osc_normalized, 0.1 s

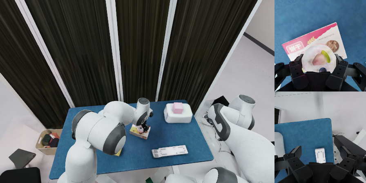R 312 -506 291, 0 0 -100, -100 1 0, 85. L 465 -35 86, -2 2 -100, -68 -73 0, 64. Camera -111 20 1106, 69 -2 -72, -1 -100 2

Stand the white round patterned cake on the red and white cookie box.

[0.000, 0.000, 0.000, 0.000, 0.000, 0.000, -1.00, 0.000, -0.003, 0.000, 0.000, 0.000, 0.000, 0.43]
